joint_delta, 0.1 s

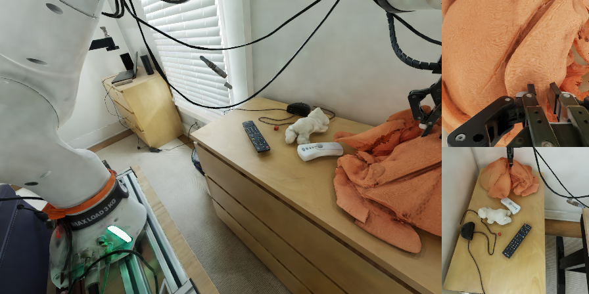R joints -22 46 -16 -69 11 112 -48, 625 -403 154, -5 0 -100, -16 99 1, 19. Camera 120 -399 427, 40 68 -61, 79 -60 -15

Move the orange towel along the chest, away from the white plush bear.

R498503507481517544497481
